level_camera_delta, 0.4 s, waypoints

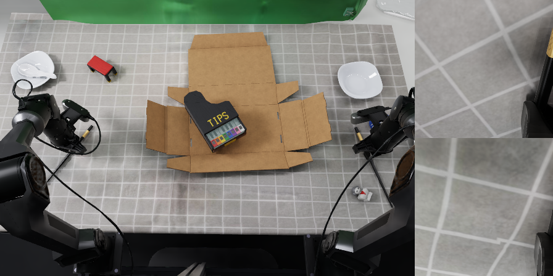R 441 842 252, 4 99 -15, 97 0 26, 6. L -401 837 271, -8 99 -13, 84 0 -54, 6. Camera 856, -2 94 34, 100 2 0

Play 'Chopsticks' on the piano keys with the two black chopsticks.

R501495500500499500494 L500500500500500500494
